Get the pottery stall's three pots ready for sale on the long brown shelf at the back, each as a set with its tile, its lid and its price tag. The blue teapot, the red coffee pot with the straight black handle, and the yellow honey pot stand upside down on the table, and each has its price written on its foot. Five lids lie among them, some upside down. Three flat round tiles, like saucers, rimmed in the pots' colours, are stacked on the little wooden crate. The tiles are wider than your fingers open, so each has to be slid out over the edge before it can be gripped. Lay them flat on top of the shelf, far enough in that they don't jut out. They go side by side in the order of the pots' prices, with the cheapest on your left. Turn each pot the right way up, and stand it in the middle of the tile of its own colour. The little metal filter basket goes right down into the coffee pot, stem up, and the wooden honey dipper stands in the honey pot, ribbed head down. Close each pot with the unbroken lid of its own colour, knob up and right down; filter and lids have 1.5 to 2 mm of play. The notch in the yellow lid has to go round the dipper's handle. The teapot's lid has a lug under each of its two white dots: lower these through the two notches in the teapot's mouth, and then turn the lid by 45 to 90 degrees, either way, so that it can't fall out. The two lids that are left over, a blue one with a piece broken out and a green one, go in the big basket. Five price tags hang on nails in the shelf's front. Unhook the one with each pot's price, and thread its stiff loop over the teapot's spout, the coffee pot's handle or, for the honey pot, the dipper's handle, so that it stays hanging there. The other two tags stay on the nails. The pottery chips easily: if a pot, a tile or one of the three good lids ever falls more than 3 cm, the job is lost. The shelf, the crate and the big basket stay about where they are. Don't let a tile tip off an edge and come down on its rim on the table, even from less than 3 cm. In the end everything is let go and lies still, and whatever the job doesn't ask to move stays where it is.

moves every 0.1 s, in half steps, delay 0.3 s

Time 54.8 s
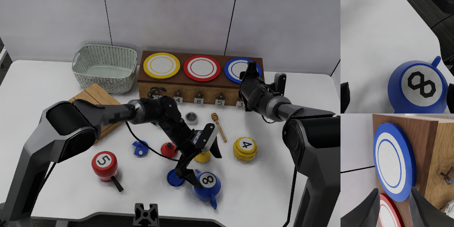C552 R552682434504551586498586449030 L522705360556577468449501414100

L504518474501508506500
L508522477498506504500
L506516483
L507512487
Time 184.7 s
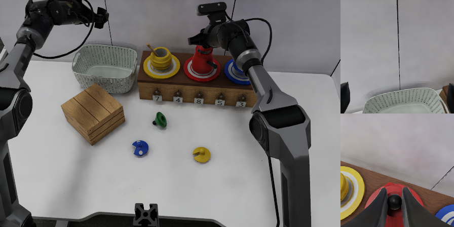C552 R519664451479563575597502525014 L440650464519558579596504474099

hold
hold
R498500498
R496502498
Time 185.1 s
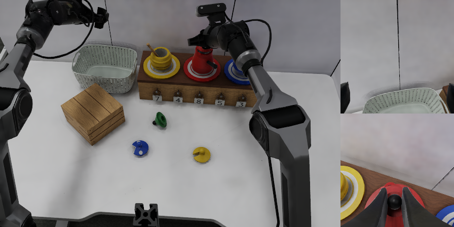C552 R519664451479563575597502526014 L440650464519558579596504474099

R494506499
R492508499
R494510499
R496512500
R496510500
R498508498
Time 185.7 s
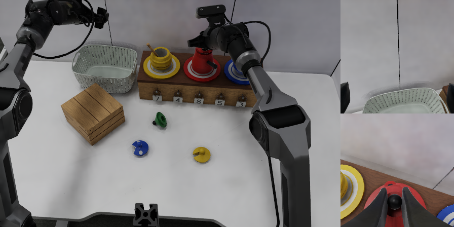C552 R519666451479563575597502526014 L440650464519558579596504474099

R498504498
R498504498
R498504498
R498504498
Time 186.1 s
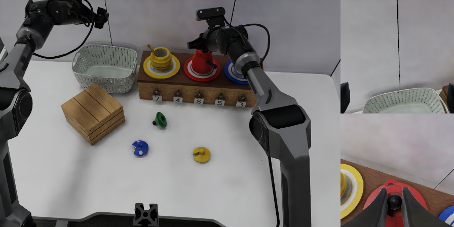C552 R519667451479562575597502526014 L440650464519558579596504474099

R498504498
R498502498
hold
hold
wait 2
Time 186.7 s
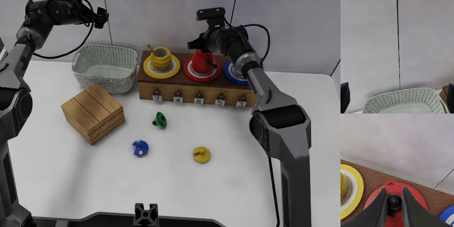C552 R519667451479562575597503525014 L440650464519558579596504474099

hold
hold
hold
hold
